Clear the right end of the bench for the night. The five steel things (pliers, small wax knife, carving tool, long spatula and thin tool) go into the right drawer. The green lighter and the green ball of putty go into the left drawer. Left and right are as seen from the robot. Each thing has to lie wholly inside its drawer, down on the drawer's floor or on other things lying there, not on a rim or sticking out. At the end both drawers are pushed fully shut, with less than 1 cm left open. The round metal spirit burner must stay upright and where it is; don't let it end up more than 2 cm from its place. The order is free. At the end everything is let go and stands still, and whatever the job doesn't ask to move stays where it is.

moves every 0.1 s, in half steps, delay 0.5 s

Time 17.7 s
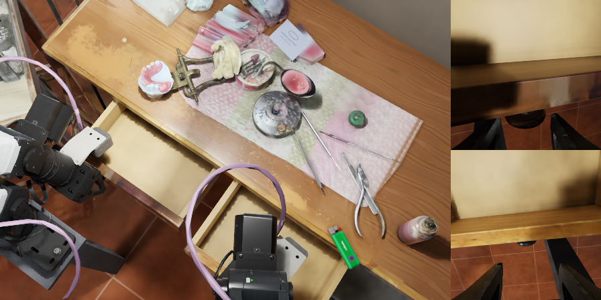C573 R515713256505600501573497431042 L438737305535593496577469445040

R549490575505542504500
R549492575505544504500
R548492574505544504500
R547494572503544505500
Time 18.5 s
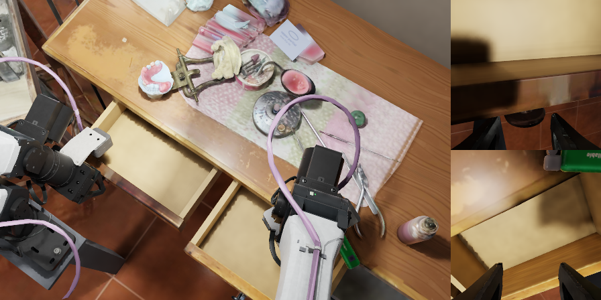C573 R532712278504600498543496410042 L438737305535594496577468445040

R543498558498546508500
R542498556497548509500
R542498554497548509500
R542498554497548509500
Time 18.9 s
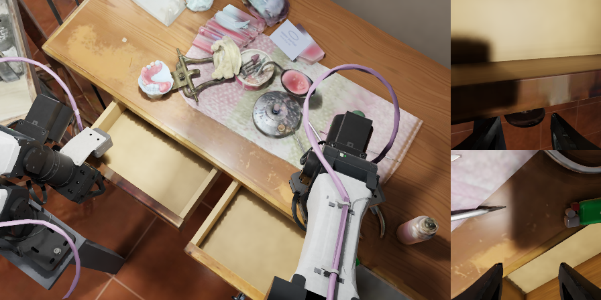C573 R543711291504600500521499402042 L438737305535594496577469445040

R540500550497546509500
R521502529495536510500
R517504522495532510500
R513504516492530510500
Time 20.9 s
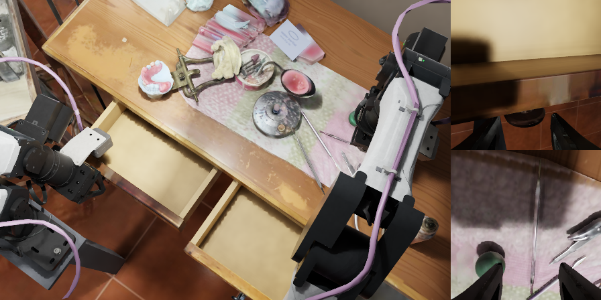C573 R564711318501600500464500407042 L438737305535594496577469445040

R497508495498504504500
hold
hold
hold
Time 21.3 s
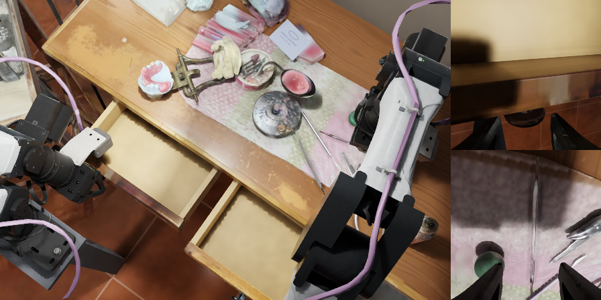C573 R564711317500600500463500407042 L438737305535594496577469445040

hold
hold
R499516498500498500483
R498530497500498500483
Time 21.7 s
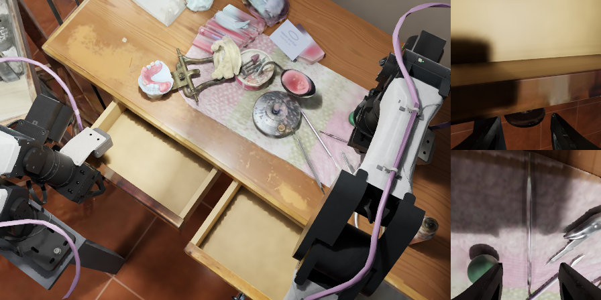C573 R564712317498600499461498408042 L438737305535594496577469445040

R497542495500496500490
R498544497
R501538502
R503532505
R502534503
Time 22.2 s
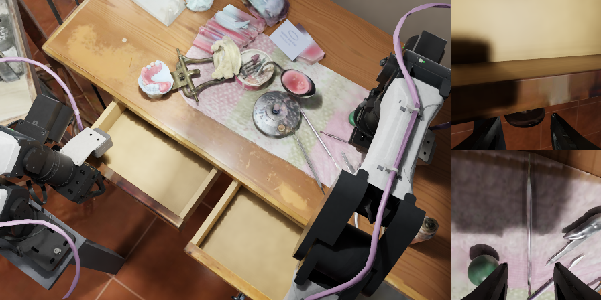C573 R563713317498600499461498408026 L438737305535594496577469445040

R501534502
R500534500
R500534500
R499528498
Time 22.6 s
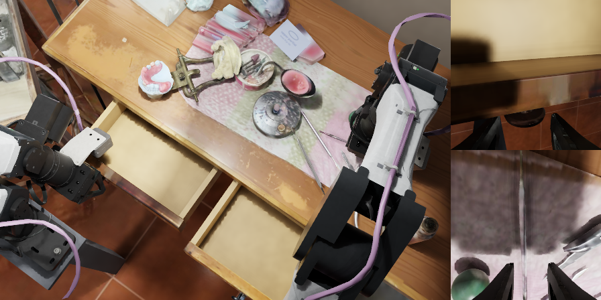C573 R563718316498600499461498408025 L438737305535594496577469445040

R499522498
R499520498
R499520498
R499520498
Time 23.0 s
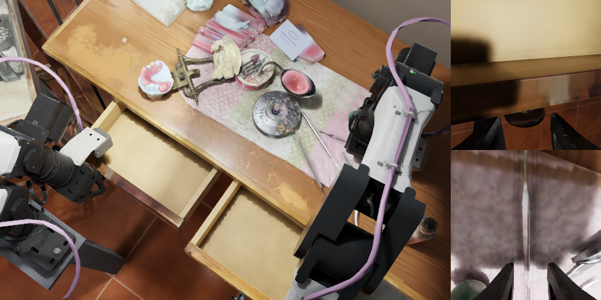C573 R563721316498600499461498408025 L438737305535594496577469445040

R499520498
R498520497
R497520495
R497520495
R497520495
R497520495
R497520495
R497520495
R497518495
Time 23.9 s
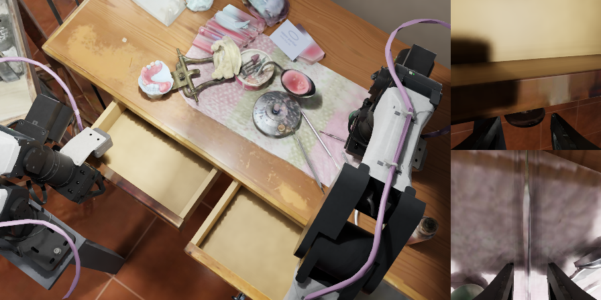C573 R563721316498600499461498408025 L438737305535594496577469445040

R497518495498498501476
R497520495498498501476
R496520493497498502491
R496520493
R496520493
R496520493
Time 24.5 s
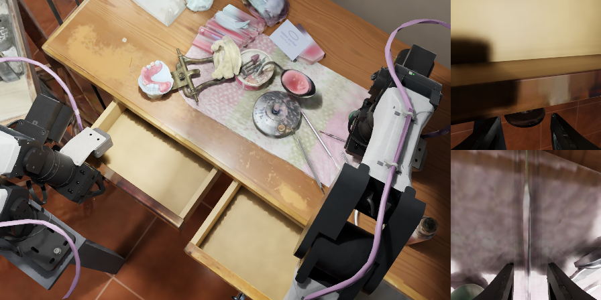C573 R564721317498600500461499408009 L438737305535594496577469445040

R496488493498502501498
R496456493502504499498
R486428483505508497498
R475398473509512496498
R461398459513512494498
R453402457518512491498
R449424455518510491498
R448442460520510490498
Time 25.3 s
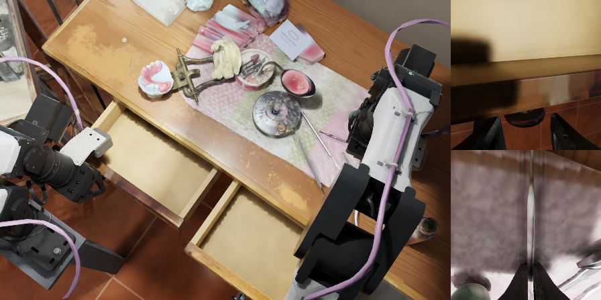C573 R563721316498600499461499408004 L438737305535594496577469445040

R449452466520508490498
R452452467521510489498
R454450470523510487498
R456450469523510487498
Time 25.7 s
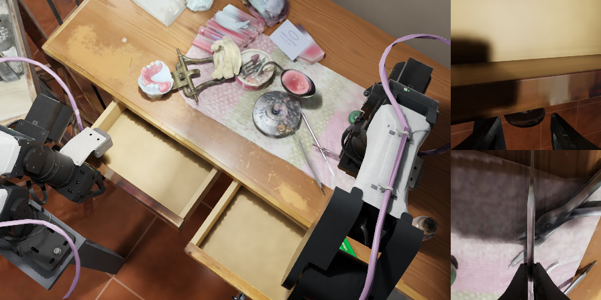C573 R555713303498600500456499410004 L438737305535594496577469445040

R455454467520510487498
R455456467518510488498
R454462463518510488498
R457466459517512486498
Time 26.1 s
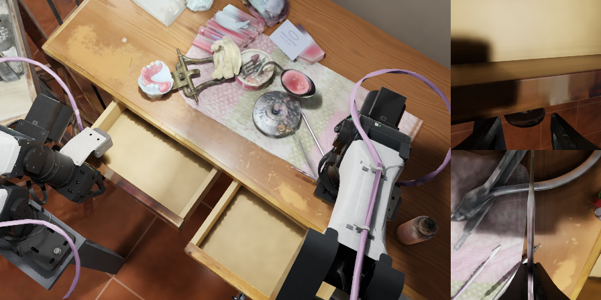C573 R546712294499600502454502411004 L438737305535594496577469445040

R459478460517512486498
R463490462517514486498
R471512471517514486498
R477526479517514486498
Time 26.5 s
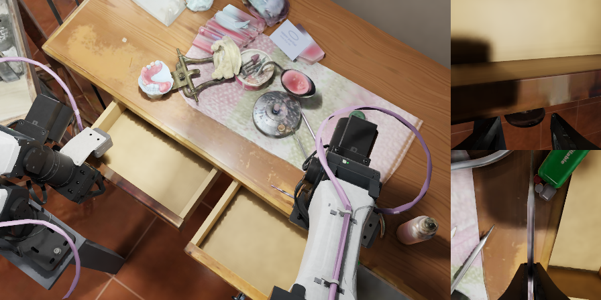C573 R536710285501600507452506413004 L438737305535594496577469445040

R491540497517512486498
R500546512520512487498
R511550528522510486498
R516556535520510487498
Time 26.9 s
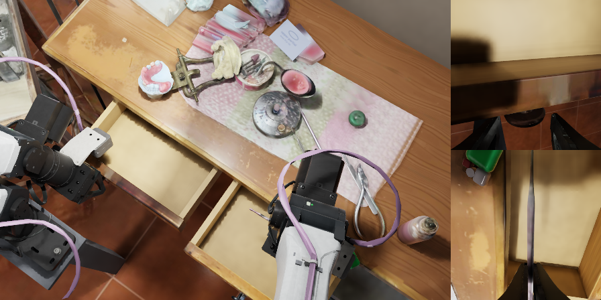C573 R527713274503600509449509414004 L438737305535594496577469445040

R516530540518506488498
R517524544521506489498
R518518546523506487498
R515528538518506488498
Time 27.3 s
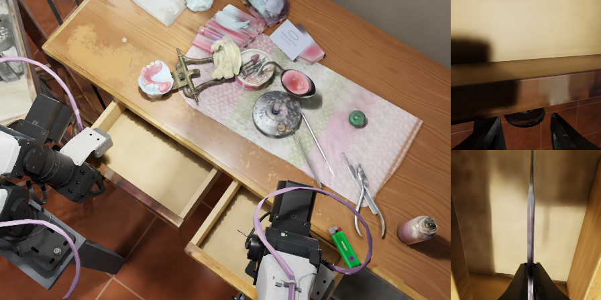C573 R523724268505599509446510416004 L438737305535594496577469445040

R514514532515504490498
R514506536515504490498
R515502538517504489498
R514506532512504490498
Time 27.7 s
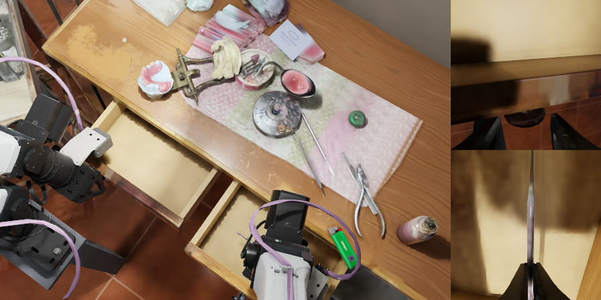C573 R524733270507599512445514418004 L438737305535594496577469445040

R512506526511504491498
R513502527511504491498
R513500527512502492498
R512500526511502491498
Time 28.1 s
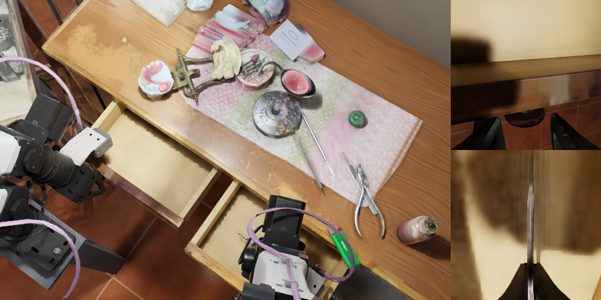C573 R524739270508599514444516419004 L438737305535594496577469445040

R511500524509502492498
R512494526509504492498
R512490526509502492498
R511486524509502492498
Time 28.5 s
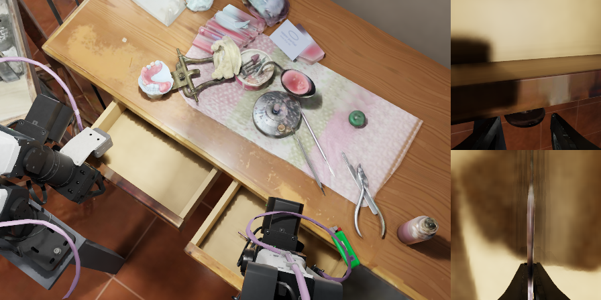C573 R524742270509599514444517419004 L438737305535594496577469445040

R510486522507502493498
R509486518506502494498
R509486518506502494498
R509486518506502494498
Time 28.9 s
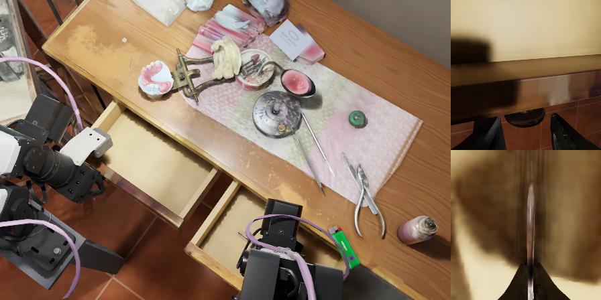C573 R524744270509598515444518419004 L438737305535594496577469445040

R508486519506502494498
R506488517505502497498
R504490514
R503496505
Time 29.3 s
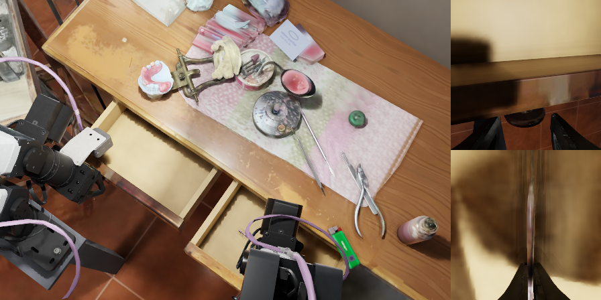C573 R524744271510598516444519419004 L438737305535594496577469445040

hold
hold
hold
hold
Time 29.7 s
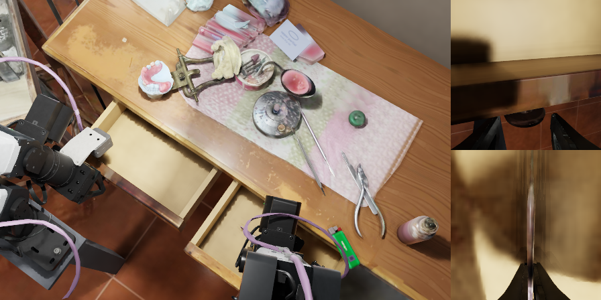C573 R525742273512598518444522420004 L438737305535594496577469445040

hold
hold
hold
R498500501500500500536
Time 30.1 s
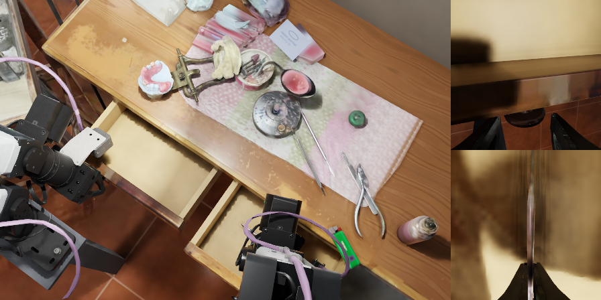C573 R525742273512598518444522420004 L438737305535594496577469445040

R498500501500500500536
R498500501500500500523
hold
hold
hold
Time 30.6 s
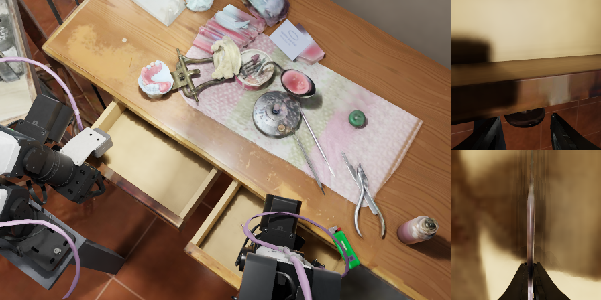C573 R525742273512598518444522420015 L438737305535594496577469445040

R500472500
R500442500
R500408500
R500396493
R503398491488496500500
R507404488481492503500
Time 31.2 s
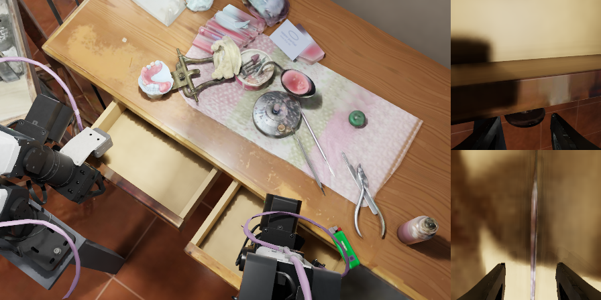C573 R525740274512597518443522421038 L438737305535594496577469445040

R517424501475488502500
R527440511474482500500
R531464522471478500500
R534484530470476498500
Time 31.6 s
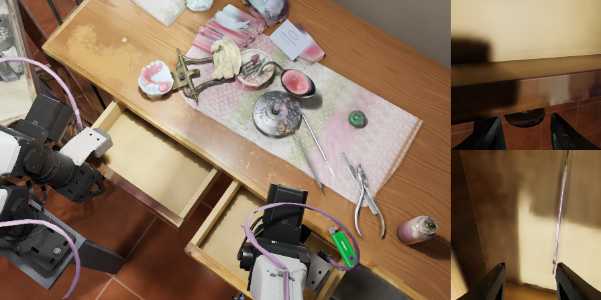C573 R527722279514596525444528422038 L438737305535594496577469445040

R538498537472474497500
R542502542475474495500
R547502546477474494500
R547500550478474493500
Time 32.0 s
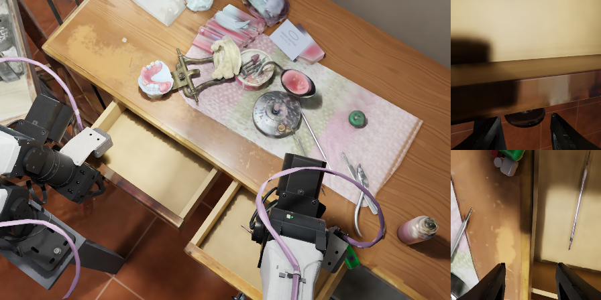C573 R531710285514597520448525419038 L438737305535594496577469445040

R550502551480474491500
R550502551480474491500
R549504549478474493500
R549504549478474493500
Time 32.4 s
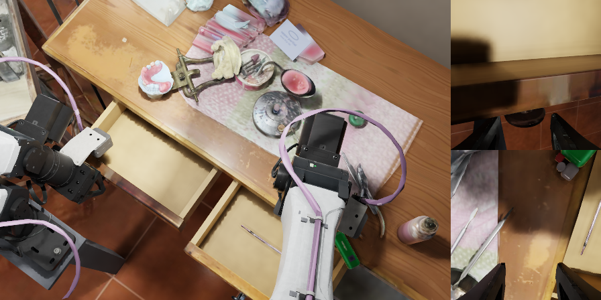C573 R539708296514598512458517411038 L438737305535594496577469445040

R551506548477474491500
R549506547477474491500
R551508545477476491500
R548508540477478491500
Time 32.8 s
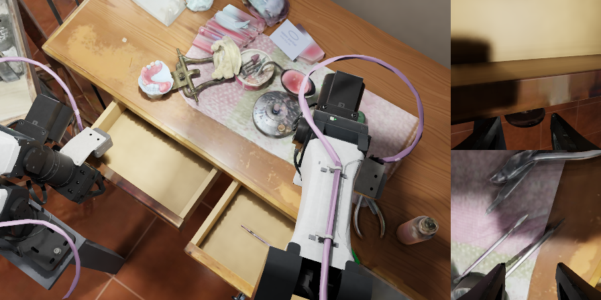C573 R545707306517598508467514407038 L438737305535594496577469445040

R535512520480482494500
R529514512480484494500
R527514509481486496500
R530514516482486495500
